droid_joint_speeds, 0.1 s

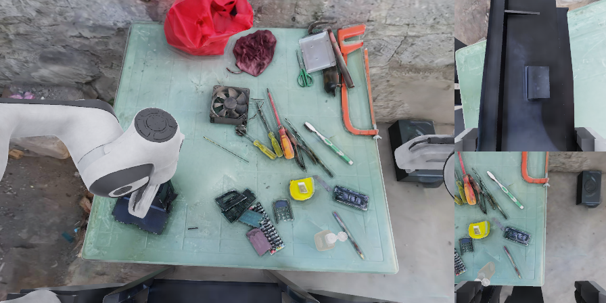R joints 1 -39 -1 -159 -1 119 44, 327 -434 316, -1 0 -100, 2 -100 0, 78. L joints -4 8 -38 -142 16 135 -84, 326 145 149, -7 21 -97, 95 -28 -13, 68. Camera 122 -39 860, 38 1 -92, 3 -100 0

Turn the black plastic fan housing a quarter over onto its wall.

[0.00, 0.00, 0.00, 0.00, 0.00, 0.00, 0.00, 0.00, -0.01, 0.00, 0.01, 0.00, 0.01, 0.00, -0.01, 0.22]
